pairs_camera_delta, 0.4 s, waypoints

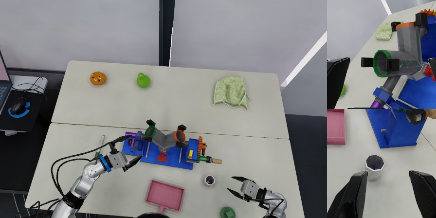R 271 295 946, -76 -19 63, 42 -87 25, 44. L -106 140 887, 81 -43 41, 42 90 11, 81. Camera 1109, 0 -47 -88

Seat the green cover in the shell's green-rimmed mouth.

R: position x=+32 y=+128 z=+4 rotation rx=-8.4 ry=+6.4 rz=+29.0 grip=+2 | L: position x=+0 y=+0 z=+0 rotation rx=+0.0 ry=+0.1 rz=+0.0 grip=+1
